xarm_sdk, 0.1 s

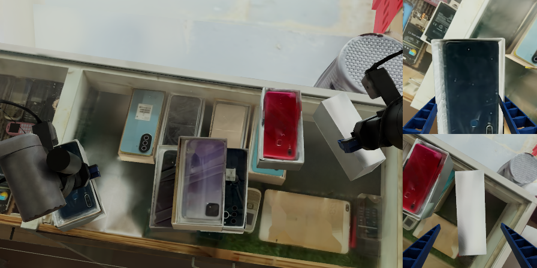R 506 -327 119, 31 15 -94, 45 -89 1, 100. L 384 269 38, 24 11 -96, 42 -91 0, 87. Camera 143 -24 958, 37 2 -93, 7 -100 0
right.set_servo_cartesian([505.5, -327.2, 118.7, 179.6, -20.0, 26.9])
right.set_gripper_position(843)
left.set_servo_cartesian([383.7, 268.9, 38.3, 179.9, -15.6, 24.9])
left.set_gripper_position(728)

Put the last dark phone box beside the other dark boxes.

right.set_servo_cartesian([505.6, -327.3, 118.7, 179.5, -20.0, 26.8])
right.set_gripper_position(846)
left.set_servo_cartesian([383.8, 269.0, 38.3, 180.0, -15.7, 25.1])
left.set_gripper_position(586)
